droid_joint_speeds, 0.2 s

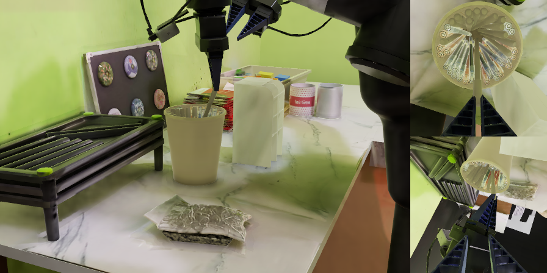R joints -67 -86 34 -111 -128 59 29, 381 -96 298, 22 71 -66, -93 -4 -36, 28. L joints -114 39 -77 -77 112 89 -12, 382 -13 200, 0 -7 -100, 58 -81 6, 8. Camera -77 886 383, 45 -85 -28, -88 -47 1

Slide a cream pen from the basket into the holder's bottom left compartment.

[0.31, -0.23, -0.08, -0.36, -0.04, -0.56, 0.06, 0.73, -0.11, 0.36, 0.19, -0.28, 0.15, -0.07, -0.36, 1.00]
